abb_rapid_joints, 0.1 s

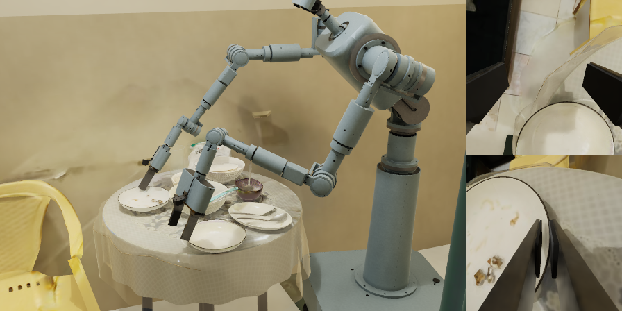R joints -135 -96 -94 52 86 16 -75, 782 -197 42, 55 27 -79, 10 -96 -26, 8. L joints -157 -96 113 -88 12 92 -45, 637 329 117, 37 11 -92, 39 -92 5, 88. Camera 624 1774 882, -10 -93 -34, -99 11 0
T_ROB_R: MoveAbsJ [-134.9,-95.6,-94.0,51.6,85.6,16.0,-74.8], vmax, fine, tool0;
T_ROB_R: g_MoveTo 7.7;
T_ROB_L: MoveAbsJ [-157.1,-95.8,112.5,-88.3,11.8,92.4,-45.0], vmax, fine, tool0;
T_ROB_L: g_MoveTo 87.6;

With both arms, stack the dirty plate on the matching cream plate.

T_ROB_R: g_MoveTo 2.5;
T_ROB_L: MoveAbsJ [-157.2,-98.5,115.9,-80.7,17.7,80.3,-54.0], vmax, fine, tool0;
